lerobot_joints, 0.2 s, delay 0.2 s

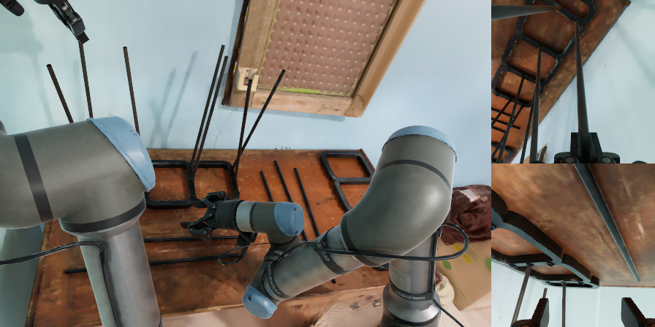R joints -40 -118 -134 38 94 166, 471 71 117, 47 67 -57, -87 47 -16, 67. L joints -68 -121 -35 -109 63 258, 738 334 473, 23 -37 -90, 84 54 0, 10. Camera -110 198 920, 67 -28 -69, -20 -96 20
{"right_j1.pos": -40.1, "right_j2.pos": -117.6, "right_j3.pos": -134.4, "right_j4.pos": 38.4, "right_j5.pos": 93.7, "right_j6.pos": 166.0, "right_grip.pos": 76, "left_j1.pos": -68.0, "left_j2.pos": -120.7, "left_j3.pos": -35.4, "left_j4.pos": -109.5, "left_j5.pos": 63.1, "left_j6.pos": 258.4, "left_grip.pos": 12}

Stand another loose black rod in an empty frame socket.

{"right_j1.pos": -38.9, "right_j2.pos": -115.3, "right_j3.pos": -133.1, "right_j4.pos": 20.6, "right_j5.pos": 90.2, "right_j6.pos": 160.3, "right_grip.pos": 76, "left_j1.pos": -68.0, "left_j2.pos": -120.7, "left_j3.pos": -35.4, "left_j4.pos": -109.5, "left_j5.pos": 63.1, "left_j6.pos": 258.4, "left_grip.pos": 0}
